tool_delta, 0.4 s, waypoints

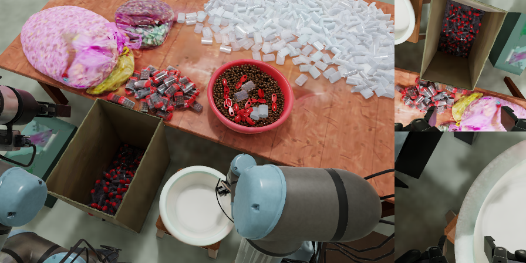R 161 1100 273, 0 100 0, -92 0 -38, 56. L -358 607 350, 3 89 45, -100 1 7, 87. Camera 1014, 2 90 44, 100 -2 0

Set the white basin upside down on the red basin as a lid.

R501500502500500500444 L500500500500500500501
